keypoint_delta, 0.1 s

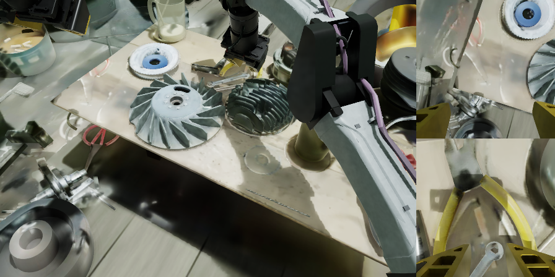R 106 445 615, 18 93 32, 86 1 -51, 29. L -249 279 483, 9 87 48, 99 0 -17, 71. Camera 475, 2 76 65, 100 -3 0

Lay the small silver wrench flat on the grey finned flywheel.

R500505497504502494496501498 L500500500495500501504500499
